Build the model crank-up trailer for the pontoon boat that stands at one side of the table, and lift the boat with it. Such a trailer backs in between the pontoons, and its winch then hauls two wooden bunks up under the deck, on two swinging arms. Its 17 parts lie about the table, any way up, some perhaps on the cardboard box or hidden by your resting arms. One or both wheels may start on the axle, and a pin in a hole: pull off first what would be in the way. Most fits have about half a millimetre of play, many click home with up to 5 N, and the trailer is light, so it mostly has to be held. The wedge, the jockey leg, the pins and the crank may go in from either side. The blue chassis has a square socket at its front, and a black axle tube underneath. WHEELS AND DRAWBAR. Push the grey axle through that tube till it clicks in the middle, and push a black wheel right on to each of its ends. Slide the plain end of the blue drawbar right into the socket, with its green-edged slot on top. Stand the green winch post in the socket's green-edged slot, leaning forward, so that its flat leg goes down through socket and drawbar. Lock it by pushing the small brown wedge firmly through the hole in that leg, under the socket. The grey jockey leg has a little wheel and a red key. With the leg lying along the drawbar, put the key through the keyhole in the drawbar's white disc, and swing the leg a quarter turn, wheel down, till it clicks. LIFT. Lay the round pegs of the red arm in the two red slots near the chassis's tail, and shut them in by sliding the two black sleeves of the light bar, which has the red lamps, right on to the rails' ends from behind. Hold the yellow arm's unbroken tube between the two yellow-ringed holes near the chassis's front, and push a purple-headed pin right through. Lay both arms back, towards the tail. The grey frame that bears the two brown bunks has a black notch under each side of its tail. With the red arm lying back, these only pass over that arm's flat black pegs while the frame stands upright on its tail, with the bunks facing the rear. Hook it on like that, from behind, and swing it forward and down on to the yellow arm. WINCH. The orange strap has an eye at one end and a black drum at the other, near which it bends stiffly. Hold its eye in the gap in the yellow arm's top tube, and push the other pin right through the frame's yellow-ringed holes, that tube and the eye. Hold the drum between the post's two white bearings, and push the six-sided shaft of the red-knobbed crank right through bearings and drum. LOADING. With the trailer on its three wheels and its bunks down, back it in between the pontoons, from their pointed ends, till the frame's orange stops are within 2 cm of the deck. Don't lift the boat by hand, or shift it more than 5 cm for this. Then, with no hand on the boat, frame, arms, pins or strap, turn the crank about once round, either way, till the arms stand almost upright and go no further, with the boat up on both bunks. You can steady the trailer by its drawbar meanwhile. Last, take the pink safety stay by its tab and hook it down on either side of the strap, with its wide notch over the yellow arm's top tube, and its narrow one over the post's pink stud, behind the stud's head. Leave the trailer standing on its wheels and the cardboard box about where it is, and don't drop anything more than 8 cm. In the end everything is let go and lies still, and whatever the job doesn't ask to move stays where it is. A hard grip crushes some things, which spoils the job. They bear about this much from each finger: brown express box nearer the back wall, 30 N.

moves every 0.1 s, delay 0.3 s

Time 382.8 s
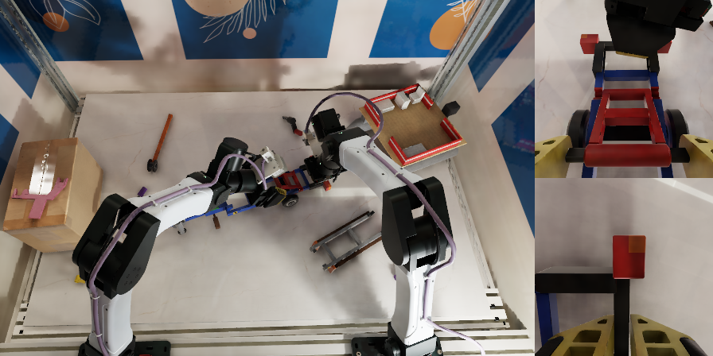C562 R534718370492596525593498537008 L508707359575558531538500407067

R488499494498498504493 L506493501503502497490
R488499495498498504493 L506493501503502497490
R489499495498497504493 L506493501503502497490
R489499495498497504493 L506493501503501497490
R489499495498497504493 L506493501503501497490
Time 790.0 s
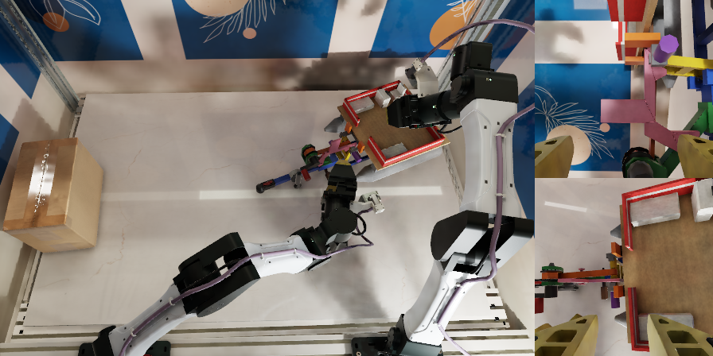C562 R570663377459580544591529531031 L544689359515499599503600501065

L500506501
L500506501
L500505501
L500505501
L500505501
L500505501
L500505500
L499498492
L498491484
L497478473
L497461464
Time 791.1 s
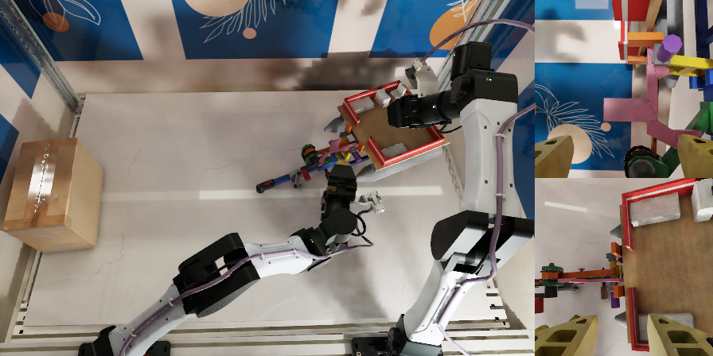C562 R570663377459580544591529531031 L543689359515499599502600501065

L497452465502499496500
L495454471502499495500
L494471484501498497500
L494487494
L496495499
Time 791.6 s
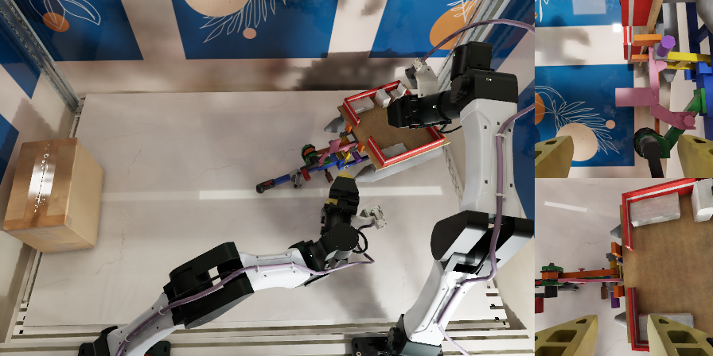C562 R570663377459580544591529531031 L543684348517500599500600500065

L497496499
L498496499
L498496499
L498496499
L499496499
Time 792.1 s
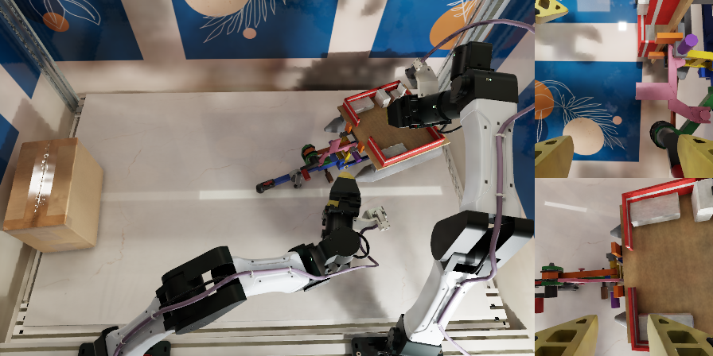C562 R570663377459580544591529531031 L542680346516498599502600501065

L499496499
L500495499
L500496499
hold
hold
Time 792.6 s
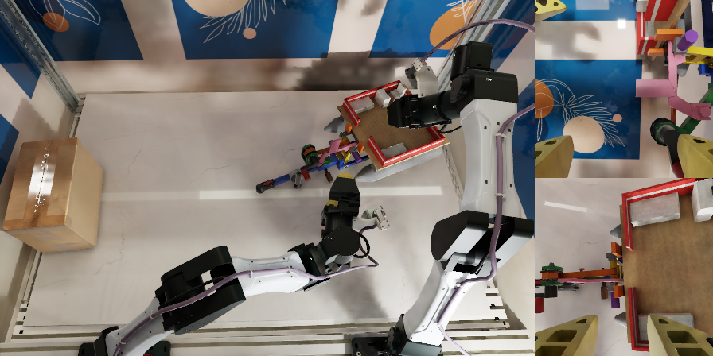C562 R570663377459580544591529531031 L542680346515499599501600501065

hold
hold
hold
hold
hold
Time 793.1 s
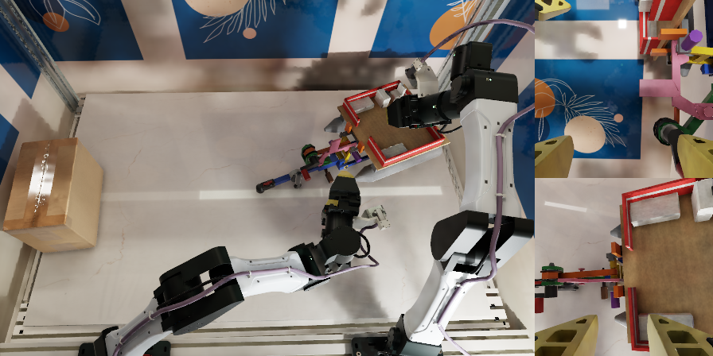C562 R570663377459580544591529531031 L542679346515499599502600501065

hold
hold
hold
hold
hold
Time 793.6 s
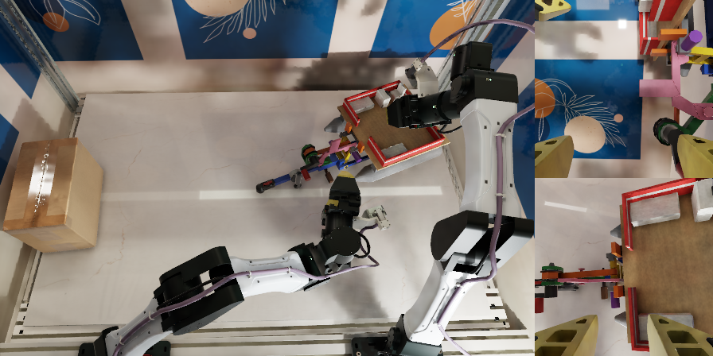C562 R570663377459580544591529531031 L542679346515499599502600501065

hold
hold
hold
hold
hold
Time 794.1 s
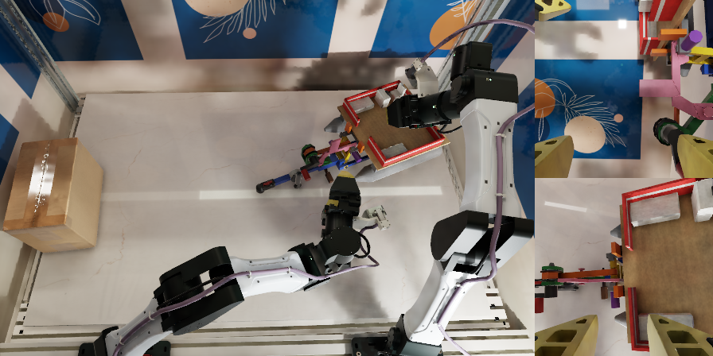C562 R570663377459580544591529531031 L542679346515499599502600501065

done
